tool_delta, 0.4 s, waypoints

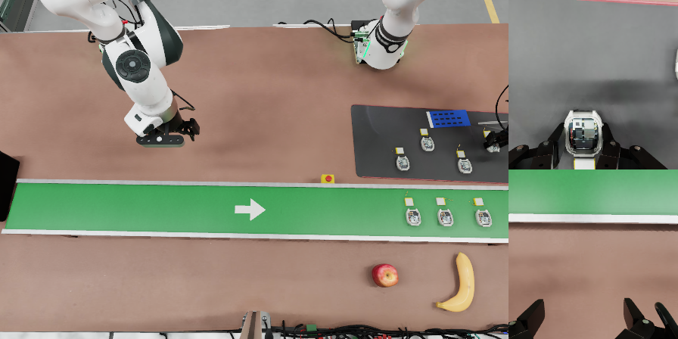R -248 853 405, 0 100 0, -100 0 -1, 89. L 866 1039 460, 0 100 0, -100 0 -1, 42. Camera 1055, -1 94 33, 100 2 0

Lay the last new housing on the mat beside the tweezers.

R500500500500500500501 L502500498500500500459
